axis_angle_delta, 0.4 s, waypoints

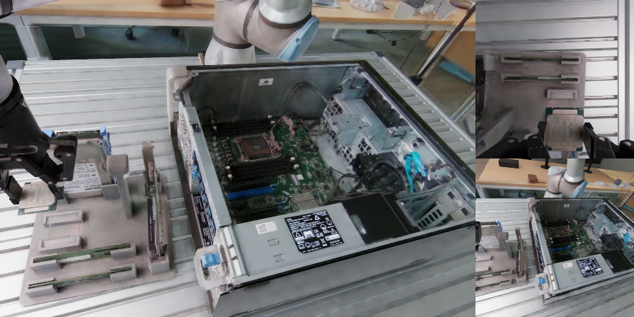R 449 -416 128, 0 1 -100, -5 -100 -1, 44. Camera 724 -273 496, -59 30 -75, 29 95 15

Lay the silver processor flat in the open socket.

position: -1.3 4.1 11.9; rotation: 0.01 0.00 1.00 8.7; gripper: 0.4
